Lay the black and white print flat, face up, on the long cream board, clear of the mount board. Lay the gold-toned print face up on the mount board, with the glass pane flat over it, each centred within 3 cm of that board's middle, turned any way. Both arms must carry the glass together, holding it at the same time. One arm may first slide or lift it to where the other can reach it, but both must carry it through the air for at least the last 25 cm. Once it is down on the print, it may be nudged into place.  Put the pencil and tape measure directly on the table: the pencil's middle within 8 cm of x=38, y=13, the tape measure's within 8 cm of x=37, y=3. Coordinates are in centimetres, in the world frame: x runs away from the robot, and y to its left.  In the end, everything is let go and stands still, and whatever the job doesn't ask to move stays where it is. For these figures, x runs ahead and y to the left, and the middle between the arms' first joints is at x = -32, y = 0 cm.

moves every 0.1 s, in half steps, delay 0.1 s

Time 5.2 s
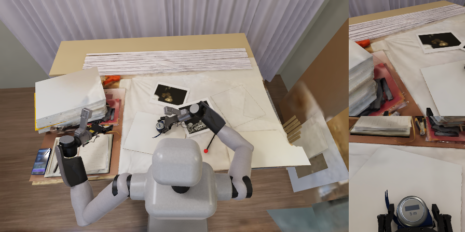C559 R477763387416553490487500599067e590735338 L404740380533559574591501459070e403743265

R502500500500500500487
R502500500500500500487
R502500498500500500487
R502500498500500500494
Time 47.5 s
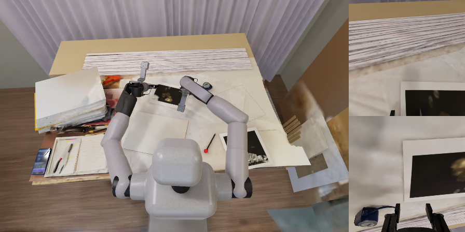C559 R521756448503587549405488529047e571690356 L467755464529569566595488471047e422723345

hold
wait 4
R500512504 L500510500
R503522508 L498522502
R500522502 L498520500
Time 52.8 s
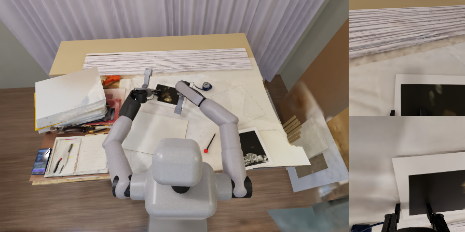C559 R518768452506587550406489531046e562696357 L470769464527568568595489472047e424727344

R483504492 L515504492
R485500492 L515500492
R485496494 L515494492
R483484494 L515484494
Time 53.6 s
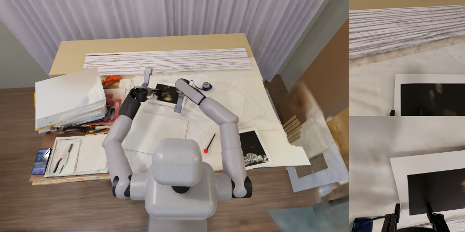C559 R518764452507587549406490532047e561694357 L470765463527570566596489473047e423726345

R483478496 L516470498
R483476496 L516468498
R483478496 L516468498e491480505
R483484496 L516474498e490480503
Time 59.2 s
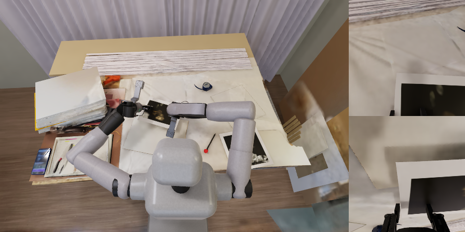C559 R506757405506587548406489531047e572666350 L459756420525579556596489473048e392711322

R483494474 L506502465496504498500
R483494474 L506500465496504498500
R481494472 L506500463496504498500
R481494472 L506500465
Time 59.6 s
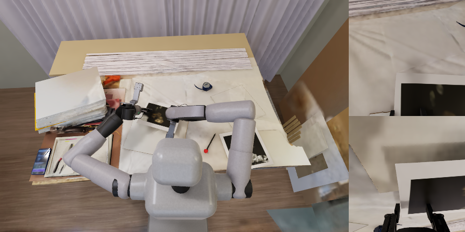C559 R505756400506587549406489531047e571664349 L458756414524581554596489473048e390710319

R484494482e491484493 L507500473496502498500
R484494484e491482491 L507500473
R484492482 L509498471496504498500
R483494476 L506498465496504498500
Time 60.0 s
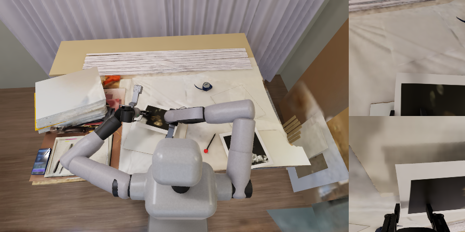C559 R504756395506587548406489531047e570662348 L457756409524582552596489473048e388709315

R481494474 L506498465
R481494474502496502500 L506500465496504498500
R481494472 L506500465496504498500
R484492482 L507500473
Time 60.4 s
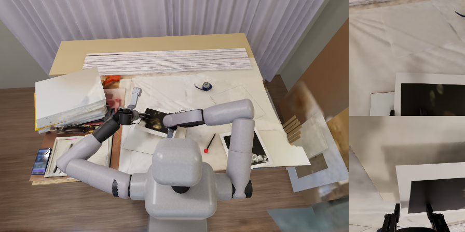C559 R503757389506587549405490531047e569660347 L455756404524583551596490473048e386707312

R484494484 L507502473496502496500
R484496480 L508504469496502496500
R481498474e487486493 L506502465
R481498474e487486493 L506504465496504498500
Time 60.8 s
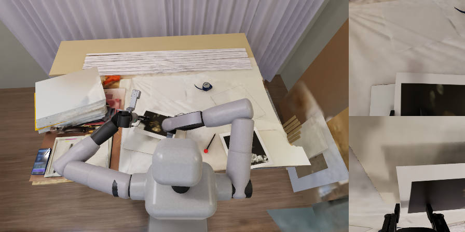C559 R502757385506587548405490531047e567660347 L454756399523584550596489473048e385706308

R483496478502496504500 L506504465494504499500
R483496478 L506504465496504498500
R482502480 L504508467
R482506484 L507514473496502498500
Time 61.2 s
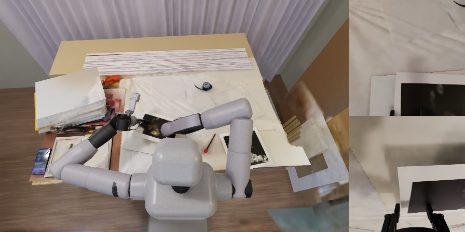C559 R500758379506587548405490530047e565658346 L453757394523585548596489472048e383704304

R482510484 L507516475
R484510486 L507516477
R484508488 L507514477
R485508490 L508514479
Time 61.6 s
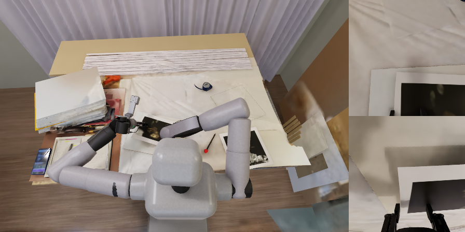C559 R500760376506587548405490530047e564659347 L452760391523585547596489473048e383703302

R485504494 L508510483496504498500
R486504498 L511512487
R488506499 L511512489
R488508501 L511514489
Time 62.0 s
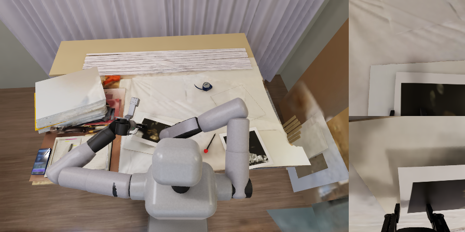C559 R499762374506587548405490530047e562660347 L452761389523586546596490472048e382702300

R488508501 L511512489
R488506503 L511512489
R488506503 L511512491
R488504503 L511510491
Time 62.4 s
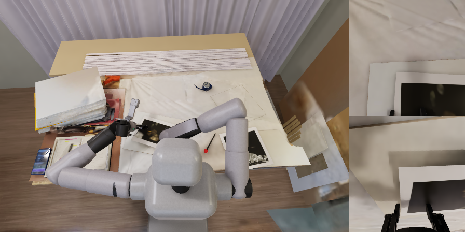C559 R499764373506588548405490530047e562661348 L452763388523586546596490472048e382702300

R488504503 L511510491
R489504505 L511510491
R489504505 L511510491
R489504505 L511510491
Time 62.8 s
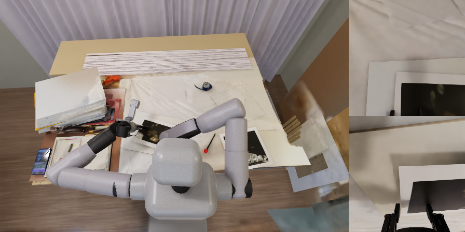C559 R499765373506588548405490530047e561662349 L452765388523586546596490472048e382703300

R489502505e503514508 L511508491
R489504505e503516508 L511508493
R489504505 L511510493
R489500505 L513508492
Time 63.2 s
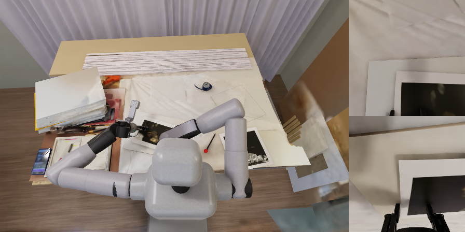C559 R499767373506587548405490530047e561664349 L452766388523586546595490472048e382703300

R489500507 L511506493
R489502507 L511506493
R489500507 L511506493
R489498507 L511504493
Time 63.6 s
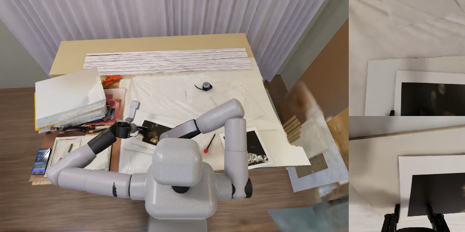C559 R499768372506588548405490530047e561665350 L452767388523586546595490472048e382703300

R489498507 L511504495
R489498507 L511502495
R489498507 L511502495
R489498507 L511502493
R489498507 L511502493
R489498507 L511502495
R489498507 L511502495
R489498507 L511502493
R489498507 L511502493
R489498507 L511502493
R489498507 L511502493
R495496507 L506500497
R500496504 L500498500
R504490504 L496492504
R506486503 L493486511
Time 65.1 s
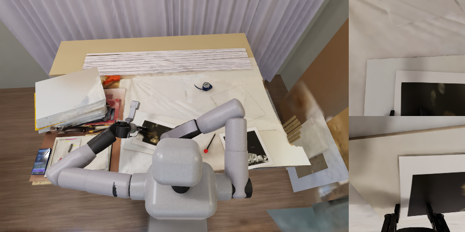C559 R499767372505587548405489529047e562664350 L452768387524586545595488471048e382703300

R504480502 L490480519
R506478499 L491476525
R506476499 L491474527
R504484502 L492480519
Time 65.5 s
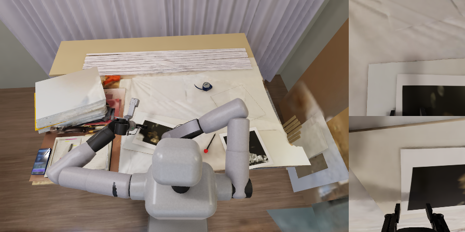C559 R500764372504587549405488529047e564662349 L451765390525586544595487471047e382703301

R504484502 L490480519
R506482499 L490478521
R506476499 L491472527
R506476499 L491472525
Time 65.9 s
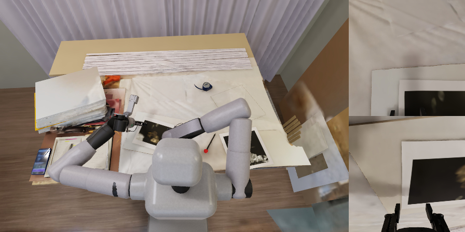C559 R500760372504587549405488529047e566660347 L451761393525586544595487471047e383703303

R504482502 L492478521
R502482502 L492478521
R504480500e500476486 L493476523
R504476500e502472482 L493472525
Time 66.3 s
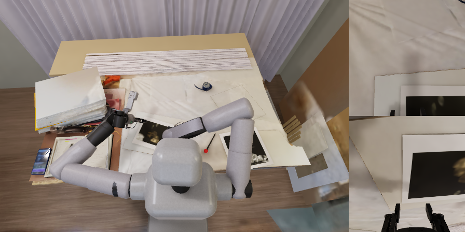C559 R501756372504587549405488529047e567658346 L450757396525586544595487471047e384704305

R502480504 L494478519
R502492502 L493488513
L493494507
L495496505
